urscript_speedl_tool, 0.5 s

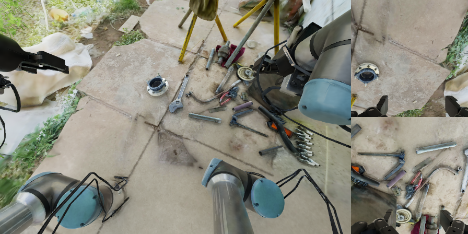R 326 380 327, 8 91 40, -93 -8 37, 77. L -359 328 298, 0 89 45, -100 0 -1, 88. Camera 736, 2 91 41, 100 -2 0

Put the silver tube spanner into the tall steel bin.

speedl(in_tool([0.120, 0.076, 0.152, 0.26, 0.23, 1.03]), a=5) # right
rq_move(75) # right
speedl(in_tool([0.000, 0.000, 0.000, 0.00, 0.00, 0.00]), a=5) # left
rq_move(0) # left
